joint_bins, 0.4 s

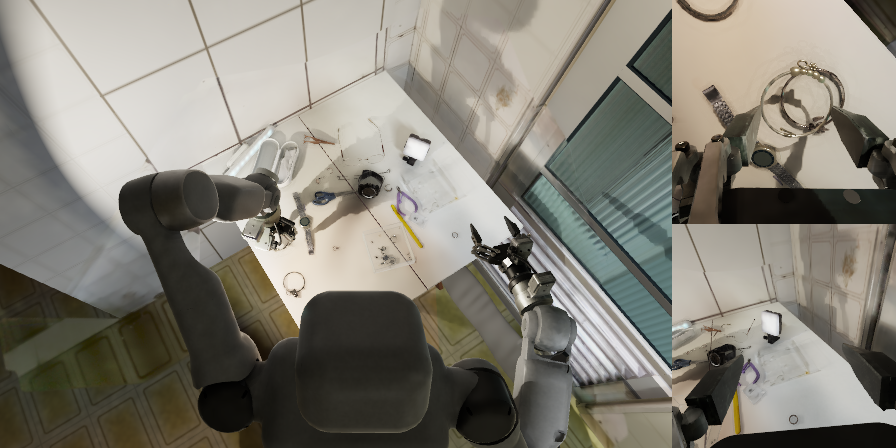R joints -97 64 73 134 40 -34 -24, 425 -331 214, 93 26 -25, 27 -96 -2, 88. L joints 108 76 -40 -105 27 -31 -1, 433 208 38, 2 -7 -100, 30 95 -6, 62. Camera -39 25 1252, 39 2 -92, 3 -100 -1

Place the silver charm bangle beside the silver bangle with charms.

128 128 128 128 128 128 128 255 126 132 107 105 60 149 179 59
